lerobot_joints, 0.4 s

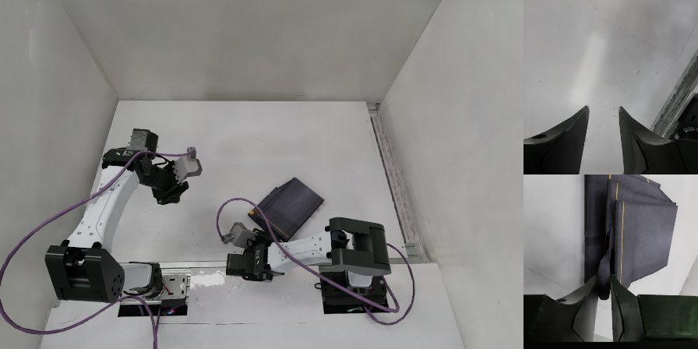R joints 85 102 52 -36 52 22, 146 -58 49, 78 -2 -63, 54 -47 69, 12. L joints -6 75 67 -68 27 60, 243 233 174, 17 -46 -87, -93 -37 1, 32. Camera -133 8 955, 49 -4 -87, -3 -100 3
{"right_j1.pos": 85.3, "right_j2.pos": 102.0, "right_j3.pos": 52.0, "right_j4.pos": -35.8, "right_j5.pos": 51.8, "right_j6.pos": 22.2, "right_grip.pos": 14, "left_j1.pos": -6.2, "left_j2.pos": 75.4, "left_j3.pos": 67.3, "left_j4.pos": -67.6, "left_j5.pos": 27.5, "left_j6.pos": 60.2, "left_grip.pos": 36}

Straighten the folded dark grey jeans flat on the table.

{"right_j1.pos": 85.5, "right_j2.pos": 102.3, "right_j3.pos": 51.3, "right_j4.pos": -35.3, "right_j5.pos": 54.8, "right_j6.pos": 24.5, "right_grip.pos": 10, "left_j1.pos": -6.2, "left_j2.pos": 75.4, "left_j3.pos": 67.3, "left_j4.pos": -67.6, "left_j5.pos": 27.5, "left_j6.pos": 60.2, "left_grip.pos": 37}
